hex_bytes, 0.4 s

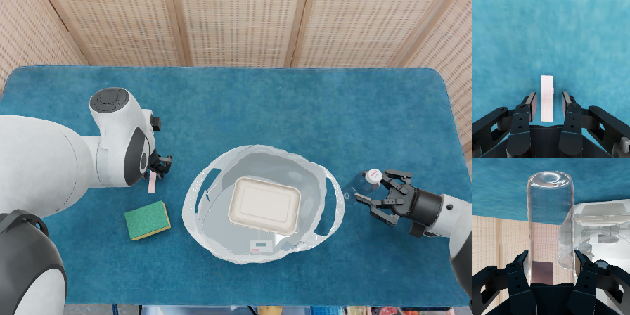R 316 746 233, -87 21 45, -46 0 -89, 53. L -223 820 291, 0 100 -8, 100 0 1, 34. Camera 848, 0 92 38, 100 -1 0

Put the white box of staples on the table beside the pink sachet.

800800800800800800D8473D87F3CC7F4804809341
